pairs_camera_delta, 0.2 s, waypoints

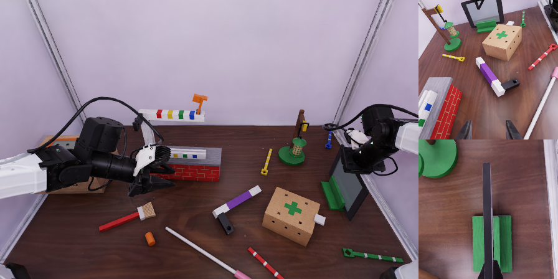R 426 91 731, 4 44 89, 100 4 -7, 4. L -99 95 593, 86 25 44, 6 81 -58, 33. Camera 663, -1 -77 -64

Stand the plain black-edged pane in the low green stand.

R: position x=-1 y=+0 z=+8 rotation rx=+0.1 ry=+0.0 rz=+0.0 grip=-4 | L: position x=+0 y=+0 z=+0
